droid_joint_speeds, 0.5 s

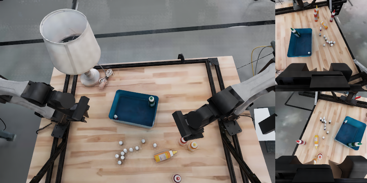R joints 9 72 70 -55 5 9, -123 -203 213, -18 54 -82, 95 30 -1, 53. L joints -1 56 63 -62 1 0, -57 252 222, -16 -55 -82, -96 26 1, 22. Camera -315 -61 1001, 45 8 -89, 0 -100 -9

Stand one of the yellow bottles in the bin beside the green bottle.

[0.43, -0.25, -0.50, 0.08, 0.15, 0.30, 0.27, 0.00, 0.00, 0.00, 0.00, 0.00, 0.00, 0.70]
